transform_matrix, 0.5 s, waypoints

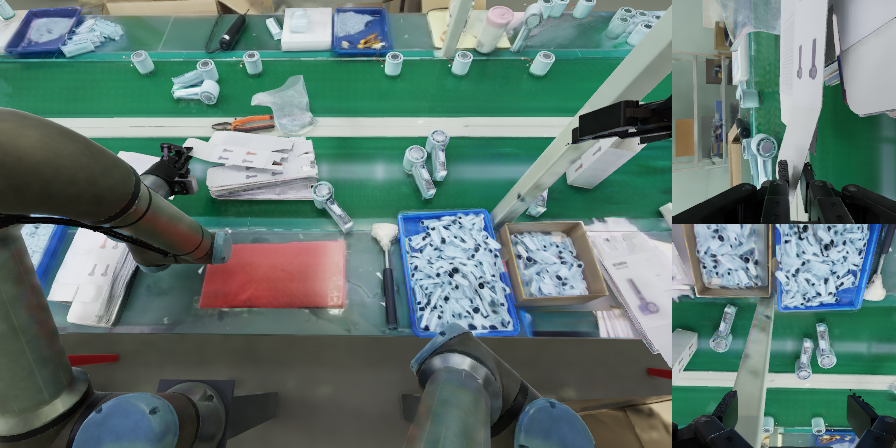R 379 -367 438, 49 0 -87, -1 100 -1, 88. L 634 416 99, 92 -7 -39, -38 3 -92, 12. Camera 72 -5 767, 46 2 -89, 1 -100 -1
right matrix: -0.870 -0.011 0.493 0.379 -0.015 1.000 -0.004 -0.367 -0.493 -0.011 -0.870 0.438; gripper: 0.088
left matrix: -0.078 -0.384 0.920 0.634 -0.997 0.029 -0.073 0.416 0.001 -0.923 -0.385 0.099; gripper: 0.012

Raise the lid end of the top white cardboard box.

left matrix: -0.078 -0.394 0.916 0.634 -0.997 0.029 -0.073 0.416 0.002 -0.919 -0.395 0.098; gripper: 0.000
